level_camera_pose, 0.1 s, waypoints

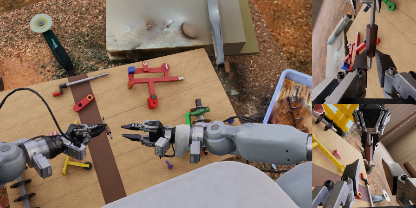R -98 900 211, -99 7 11, 1 -81 59, 33. L -169 911 228, 77 45 45, -10 78 -62, 12. Camera 1213, 0 95 32, 100 0 0
R475725303401507511501419559033 L458728307577545545490578438012

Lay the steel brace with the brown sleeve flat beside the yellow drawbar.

R475725303401507511501419559034 L459729309578542546494578438000
